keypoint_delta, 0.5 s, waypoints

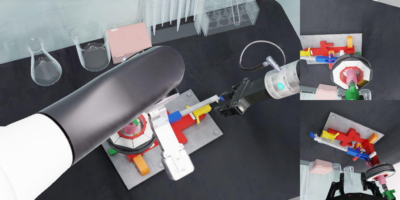R 165 863 412, -56 82 12, -45 -18 -87, 36. L -41 812 372, -15 96 24, -86 -1 -51, 30. Camera 1089, 0 90 44, 100 0 0

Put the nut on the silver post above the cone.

R500500500498500496502501503 L500514499525500516473500486
